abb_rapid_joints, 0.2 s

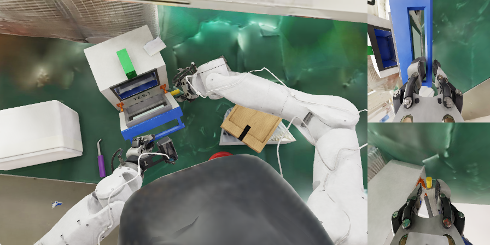R joints -29 -52 17 -87 117 38 -42, 485 -104 84, 30 34 -89, -94 -5 -34, 33. L joints 60 -42 -28 -132 88 -15 -56, 334 54 171, 57 -43 -70, -79 -6 -61, 16. Camera 179 -8 1038, 19 -7 -98, -34 -94 0
T_ROB_R: MoveAbsJ [-29.2,-51.5,16.9,-86.9,116.6,38.1,-41.6], vmax, fine, tool0;
T_ROB_R: g_MoveTo 32.8;
T_ROB_L: MoveAbsJ [60.1,-42.4,-27.6,-132.4,87.7,-14.9,-55.6], vmax, fine, tool0;
T_ROB_L: g_MoveTo 16.0;

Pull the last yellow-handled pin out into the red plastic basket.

T_ROB_R: MoveAbsJ [-29.6,-52.4,16.6,-85.5,115.7,37.8,-40.6], vmax, fine, tool0;
T_ROB_R: g_MoveTo 32.4;
T_ROB_L: g_MoveTo 0.0;
